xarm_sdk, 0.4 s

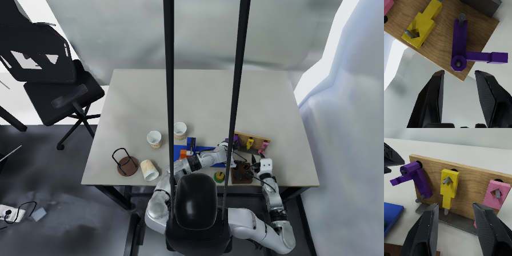R 305 -264 120, 97 15 -18, 16 -98 7, 30. L 366 -161 124, 67 -47 -57, 13 84 -53, 31. Camera -117 3 1061, 51 3 -86, 3 -100 -2
right.set_servo_cartesian([304.6, -263.5, 119.5, 160.0, -78.7, 29.1])
right.set_gripper_position(316)
left.set_servo_cartesian([365.8, -160.9, 124.0, -137.0, 38.7, -158.5])
left.set_gripper_position(319)

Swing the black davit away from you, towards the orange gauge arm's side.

right.set_servo_cartesian([295.6, -229.9, 133.7, 144.5, -77.0, 59.0])
right.set_gripper_position(284)
left.set_servo_cartesian([370.7, -118.0, 148.6, -128.3, 29.8, -149.7])
left.set_gripper_position(333)
